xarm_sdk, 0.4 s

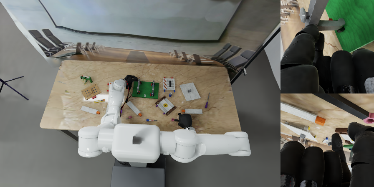R 288 -311 58, 37 43 -83, -93 21 -30, 23, tips 9 -130 187, 11 -162 188, -3 -130 114, 11 -124 105, 25 -126 96. L 626 36 87, 27 -96 -3, 62 19 -76, 0, tips 0 152 192, -7 147 178, -25 138 99, -4 131 97, 12 130 94. Camera -166 -34 1308, 47 3 -88, 5 -100 -1
right.set_servo_cartesian([287.6, -310.6, 57.8, -159.9, 28.2, -92.8])
right.set_gripper_position(205)
right.move_thumb(8.7, -129.6, 186.6)
right.move_index(10.8, -162.4, 187.7)
right.move_middle(-3.4, -130.3, 114.1)
right.move_ring(11.1, -123.9, 105.2)
right.move_little(24.9, -126.5, 96.4)
left.set_servo_cartesian([626.1, 35.8, 86.7, -92.1, 40.5, -166.0])
left.set_gripper_position(0)
left.move_thumb(-0.2, 152.0, 192.1)
left.move_index(-7.0, 146.8, 178.3)
left.move_middle(-24.7, 138.2, 98.8)
left.move_ring(-3.8, 130.5, 97.4)
left.move_little(11.7, 129.6, 93.7)

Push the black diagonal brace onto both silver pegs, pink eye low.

right.set_servo_cartesian([278.8, -323.5, 53.5, -161.6, 29.5, -96.4])
right.set_gripper_position(231)
right.move_thumb(9.5, -130.4, 186.0)
left.set_servo_cartesian([626.0, 35.8, 86.6, -92.2, 40.5, -166.0])
left.move_thumb(-0.6, 152.4, 192.1)
left.move_index(-7.0, 147.0, 178.4)
